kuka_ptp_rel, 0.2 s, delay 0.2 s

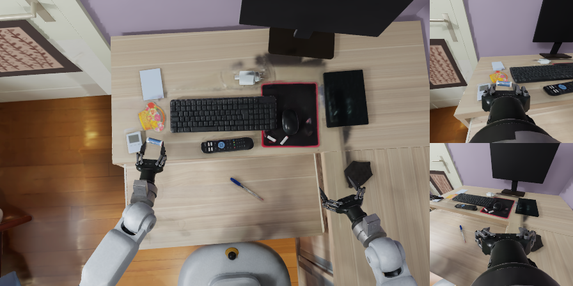R joints -109 41 53 125 47 -35 -5, 411 -340 182, 77 21 -61, 26 -96 0, 102. L joints 55 -33 11 -102 -65 11 -26, 599 260 129, 87 -14 -47, -16 -99 1, 59. Camera 368 62 1509, 15 -1 -99, -8 -100 0

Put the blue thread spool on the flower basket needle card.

L: PTP_REL {A1 -3.93, A2 -4.22, A3 -0.45, A4 5.40, A5 0.67, A6 4.15, A7 0.47}
L: GRIP(44.7)
